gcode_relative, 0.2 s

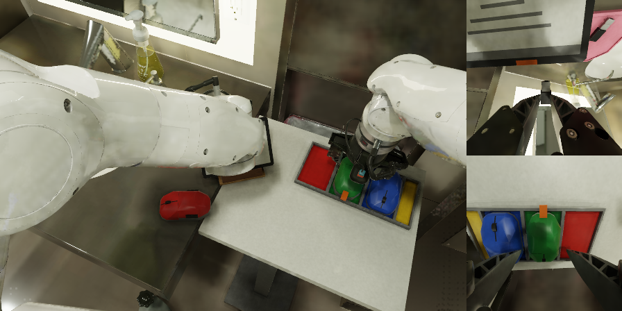R 525 -264 65, 20 -6 -98, 30 95 0, 69. L 608 70 143, 76 26 -59, -31 95 1, 17. Camera 85 -56 705, 56 8 -83, 15 -99 0

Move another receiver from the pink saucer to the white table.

T1 G91 G1 X0.0 Y0.0 Z0.0 A0.0 B0.0 C0.0 S67.9
T2 G91 G1 X-2.4 Y-5.9 Z0.2 A-0.2 B-0.4 C1.6 S0.0
